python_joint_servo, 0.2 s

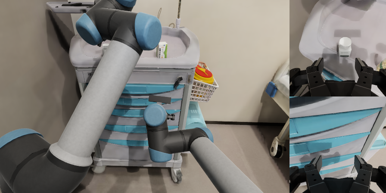R joints -169 -93 111 -156 -106 14, 570 -67 699, 75 -13 -65, -17 -98 0, 60. L joints -215 -74 30 -70 -48 -56, 635 166 1034, 63 37 -68, 50 -86 0, 58. Camera -104 -12 1270, 83 3 -56, 3 -100 0
right.servo_j([-2.942, -1.618, 1.934, -2.717, -1.855, 0.250])
right.gripper.move(0.060)
left.servo_j([-3.759, -1.289, 0.530, -1.229, -0.838, -0.981])
left.gripper.move(0.058)

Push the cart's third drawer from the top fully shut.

finish()
